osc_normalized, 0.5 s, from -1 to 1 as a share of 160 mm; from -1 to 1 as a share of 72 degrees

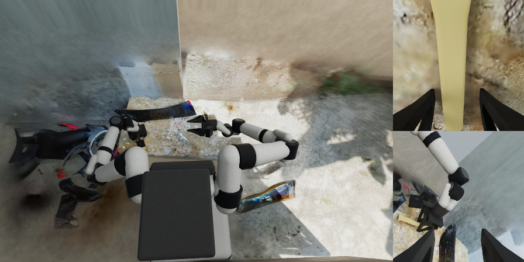R 323 -18 276, 0 100 0, 66 0 75, 43. L 394 286 12, 0 2 -100, -33 94 2, 43. Camera -180 -23 1201, 46 -3 -89, -4 -100 1

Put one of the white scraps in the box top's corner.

[0.000, 0.000, 0.000, 0.000, 0.000, 0.000, 0.03, 0.027, -0.010, 0.271, 0.000, -0.002, 0.004, 0.43]
